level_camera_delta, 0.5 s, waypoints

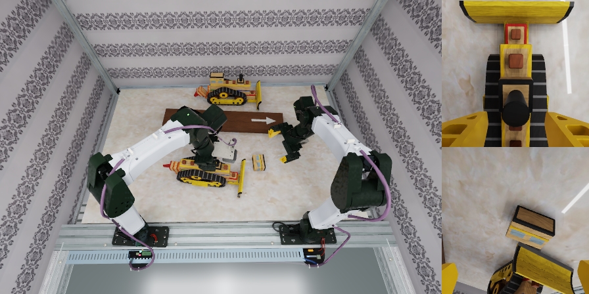R 213 732 412, -41 91 7, 36 23 -90, 93. L -34 685 329, 26 97 -4, -15 0 -99, 44. Camera 848, -1 87 49, 100 1 0

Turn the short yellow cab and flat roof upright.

R498538486470534511501 L500496500501499498501
